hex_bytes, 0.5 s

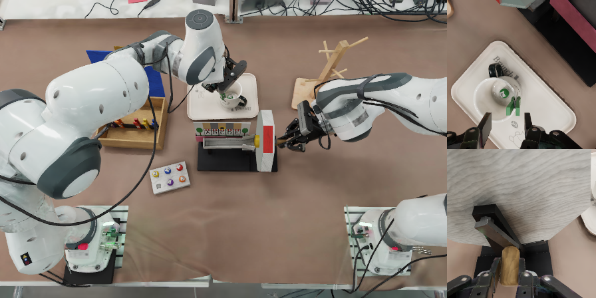R 209 946 350, -67 73 -11, 2 16 99, 23. L -21 854 544, 14 99 10, -66 17 -73, 41. Camera 1046, -1 95 32, 100 1 0

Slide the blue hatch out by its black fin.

8C78AA721800800800FF3A768406467B57C563D83A
